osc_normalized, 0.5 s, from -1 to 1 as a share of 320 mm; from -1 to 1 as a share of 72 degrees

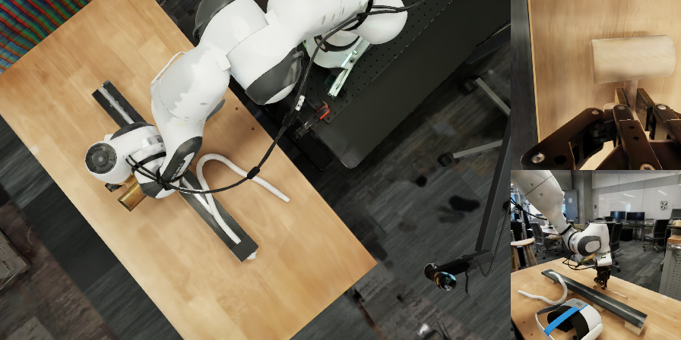R 699 -98 4, 12 -2 -99, 99 7 12, 11. Camera 456 186 1240, -4 -4 -100, -75 66 0

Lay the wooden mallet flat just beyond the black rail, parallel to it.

[-0.001, 0.001, -0.027, 0.001, -0.001, 0.001, 1.00]
